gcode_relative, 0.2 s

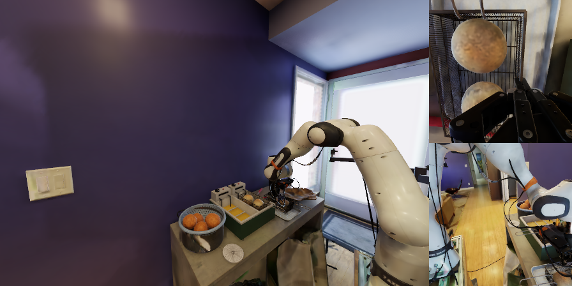R 523 -292 80, -2 -9 -100, 16 98 -10, 3. Camera 135 714 637, 70 -70 -12, -71 -71 -1

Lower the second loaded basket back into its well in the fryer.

G91 G1 X0.3 Y-0.7 Z44.0 A0.0 B-0.2 C-0.1 S0.1
